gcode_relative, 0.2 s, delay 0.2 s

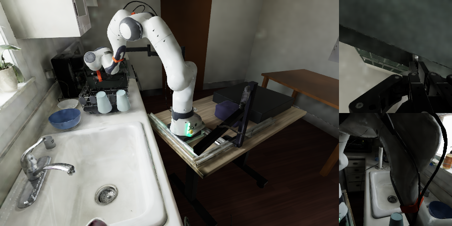R 234 -754 161, -31 -77 -56, 94 -16 -30, 9. Camera 541 676 605, -48 -71 -51, -83 56 0

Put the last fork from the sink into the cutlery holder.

G91 G1 X-0.4 Y-0.3 Z-0.1 A0.0 B0.0 C0.0 S0.0
